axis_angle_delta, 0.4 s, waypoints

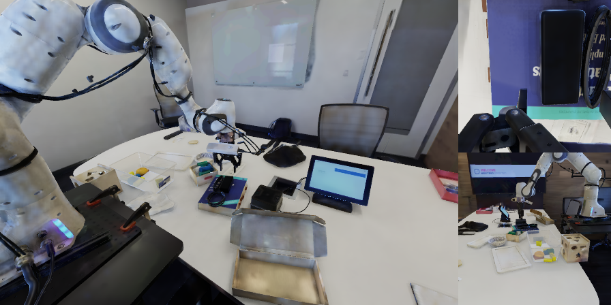R 603 -203 139, 2 -1 -100, -24 97 -2, 67. Camera -49 -613 633, 76 47 -46, 51 -86 -2

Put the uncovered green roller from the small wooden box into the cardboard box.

position: -1.2 0.4 0.9; rotation: 0.34 0.94 -0.09 1.5; gripper: 6.6
